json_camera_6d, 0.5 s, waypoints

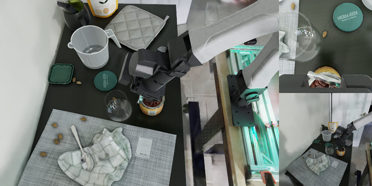R 38 16 714, -41 35 84, 20 -87 46, 17. Camera 703, 0 -46 -89
{"arm": {"position": [0.038, 0.016, 0.714], "rotation": [-0.890, -0.355, -0.287, 0.198, -0.866, 0.458], "gripper": 0.017}}

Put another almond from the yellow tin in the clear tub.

{"arm": {"position": [0.046, 0.019, 0.723], "rotation": [-0.900, -0.331, -0.283, 0.180, -0.875, 0.450], "gripper": 0.019}}
